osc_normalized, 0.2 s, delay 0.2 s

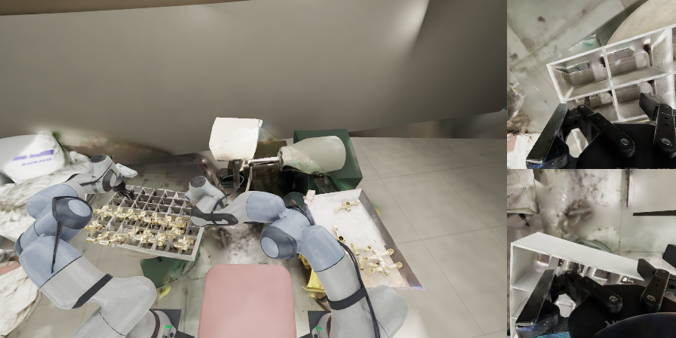R 511 236 545, 1 8 -100, -99 -15 -2, 88. L 633 704 550, 1 4 -100, -40 -92 -4, 76. Camera -77 -28 1672, 64 0 -77, 1 -100 1

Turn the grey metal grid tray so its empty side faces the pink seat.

[0.000, 0.000, 0.000, 0.000, 0.000, 0.000, -1.00, 0.000, 0.002, 0.000, 0.000, 0.000, 0.000, -0.73]
